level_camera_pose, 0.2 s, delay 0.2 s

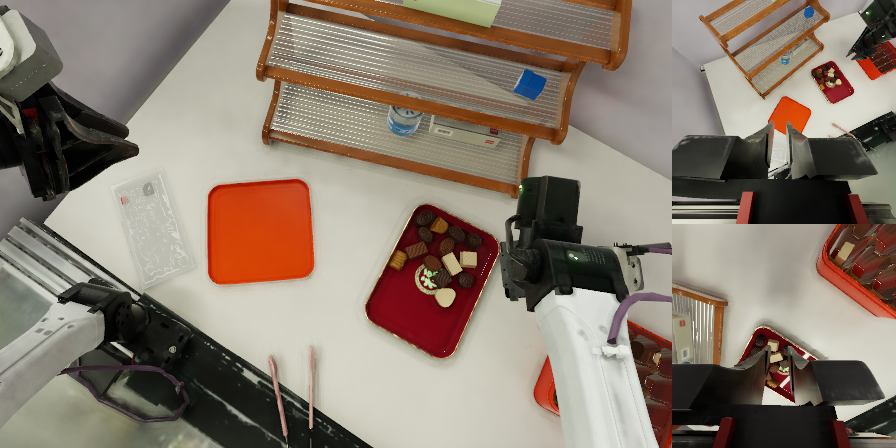R 288 652 116, 49 86 15, 7 14 -99, 26. L -210 390 199, 73 48 49, 56 -1 -83, 20. Camera 762, 1 96 27, 100 -1 0
R572663279549586515507514401026 L447597300573548549556499417020

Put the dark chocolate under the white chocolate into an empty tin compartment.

R560670277534593486464499407025 L448597300573548549556499417020
